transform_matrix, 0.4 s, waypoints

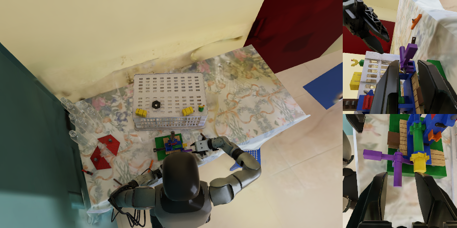R 243 -91 113, 3 75 -66, 98 11 18, 29. L 174 -6 84, 42 -90 -13, -22 4 -97, 20. Camera -43 47 1163, 43 -3 -90, -6 -100 0
right matrix: -0.206 0.978 0.032 0.243 0.652 0.113 0.750 -0.091 0.730 0.176 -0.661 0.113; gripper: 0.029
left matrix: -0.878 -0.220 0.424 0.174 -0.442 0.037 -0.896 -0.006 0.181 -0.975 -0.130 0.084; gripper: 0.020

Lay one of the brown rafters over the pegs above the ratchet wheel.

right matrix: -0.061 0.991 0.120 0.247 0.681 -0.046 0.730 -0.112 0.729 0.126 -0.672 0.112
left matrix: -0.852 -0.248 0.462 0.172 -0.503 0.136 -0.854 0.019 0.149 -0.959 -0.240 0.087; gripper: 0.019
